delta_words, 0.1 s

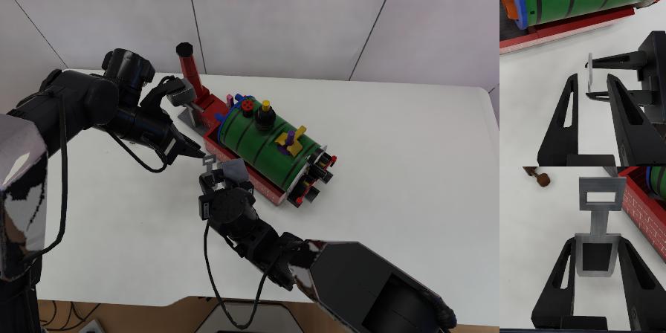R -78 617 235, -48 41 77, 87 29 39, 35. L -101 552 269, 66 75 2, 49 -40 -78, 26. Camera 729, 0 92 39, 100 0 0

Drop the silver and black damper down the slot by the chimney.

R tipaway 0 close 35 L right 8 down 12 near 1 tipaway 0 close 1
